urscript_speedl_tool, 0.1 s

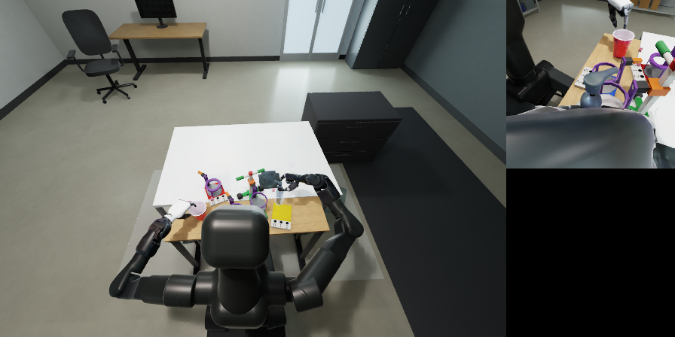R 148 894 589, -78 52 -35, -42 -2 91, 23, tips -54 93 165, -58 136 178, -50 91 113, -69 94 108, -86 95 101. L -338 1004 508, 18 96 23, 45 -29 84, 45, tips -5 113 152, -4 179 160, 16 107 102, 27 112 103, 43 113 105. Camera 1141, 0 78 63, 100 0 0

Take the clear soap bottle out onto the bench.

speedl(in_tool([-0.117, -0.051, -0.060, -0.16, 0.00, 0.09]), a=5) # right
rq_move(255) # right
set_thumb([0.000, 0.000, 0.000]) # right
set_index([0.000, 0.000, 0.000]) # right
set_middle([0.000, 0.000, 0.000]) # right
set_ring([0.000, 0.000, 0.000]) # right
set_little([0.000, 0.000, 0.000]) # right
speedl(in_tool([0.000, 0.000, 0.000, 0.00, 0.00, 0.00]), a=5) # left
rq_move(109) # left
set_thumb([0.000, 0.000, 0.000]) # left
set_index([0.000, 0.000, 0.000]) # left
set_middle([0.000, 0.000, 0.000]) # left
set_ring([0.000, 0.000, 0.000]) # left
set_little([0.000, 0.000, 0.000]) # left
